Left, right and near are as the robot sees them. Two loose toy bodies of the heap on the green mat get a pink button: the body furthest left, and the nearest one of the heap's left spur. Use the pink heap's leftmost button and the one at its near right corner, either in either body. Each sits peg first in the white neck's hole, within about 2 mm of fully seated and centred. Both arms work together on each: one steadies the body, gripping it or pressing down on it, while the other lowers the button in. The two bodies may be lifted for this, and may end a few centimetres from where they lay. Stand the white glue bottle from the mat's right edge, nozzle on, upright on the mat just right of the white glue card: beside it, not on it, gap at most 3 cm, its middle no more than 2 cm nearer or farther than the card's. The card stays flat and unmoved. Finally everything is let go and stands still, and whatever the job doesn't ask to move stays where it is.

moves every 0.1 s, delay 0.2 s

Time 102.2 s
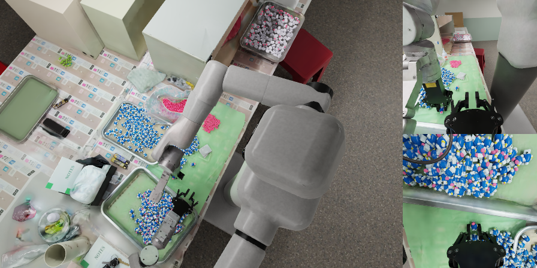C573 R471776286495599490412500548020e514672349 L492747266551527582585500447016e486672165

hold
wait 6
R500489499
R500479499
R500471502
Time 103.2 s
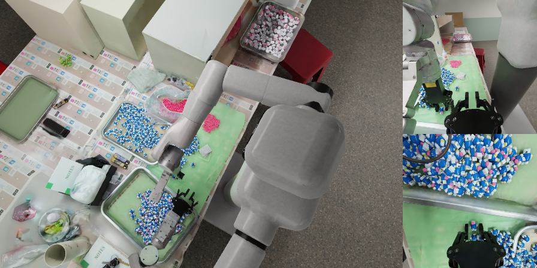C573 R471775286495599490412501548026e514670350 L492747266551527582585500447016e486672165

R503468506
R513474519495501503500
R523481530490501506500e529478553
R532489542489502506500e543480563
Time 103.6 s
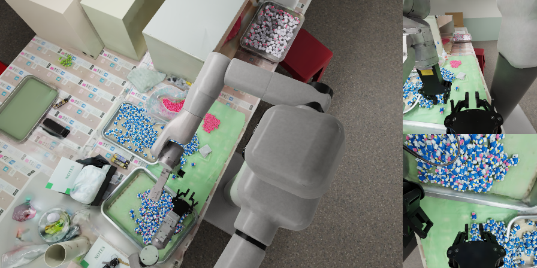C573 R473764288493599487412500548026e519665358 L492747266551527582585500447016e486672165

R535491547489502507500
R537494548488502507500 L500500509499499500500
R539495548488503506500 L500499518
R539494547488503506500 L502497535499498501500
